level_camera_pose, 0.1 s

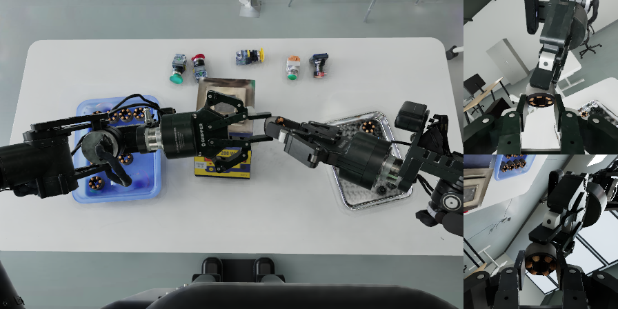R 63 518 196, -84 27 47, -51 -71 -50, 34. L 41 528 201, 99 0 11, 9 54 -84, 34. Camera 859, -2 96 28, 100 3 0
R516630299416527547449429450034 L510632300599500511509554416034

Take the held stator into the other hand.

R516629299416528546450429450047 L511632300599500510509554416022
